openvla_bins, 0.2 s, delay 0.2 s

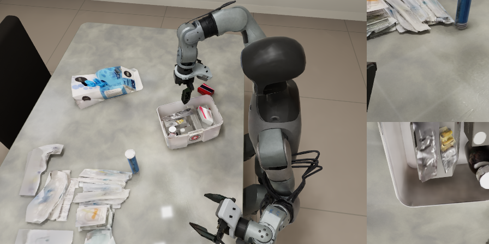R -5 -102 937, -8 59 81, 19 80 -56, 81. L 47 236 731, -84 -23 50, 50 -70 51, 82. Camera 908, 0 -57 -82

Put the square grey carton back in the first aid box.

done
